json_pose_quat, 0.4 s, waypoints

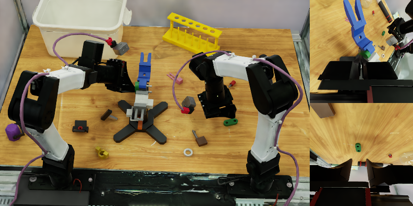R 256 -222 71, 5 -18 -98, 97 25 0, 45. L 298 102 132, 43 -75 -51, -61 -65 45, 0. Camera -668 0 1199, 64 2 -77, 3 -100 0
{"right": {"position": [0.256, -0.222, 0.071], "rotation": [0.074, 0.609, 0.787, -0.055], "gripper": 0.045}, "left": {"position": [0.298, 0.102, 0.132], "rotation": [0.356, 0.840, -0.218, 0.346], "gripper": 0.000}}

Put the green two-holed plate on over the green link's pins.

{"right": {"position": [0.252, -0.231, 0.059], "rotation": [0.103, 0.594, 0.794, -0.079]}, "left": {"position": [0.298, 0.098, 0.142], "rotation": [0.365, 0.831, -0.226, 0.353]}}
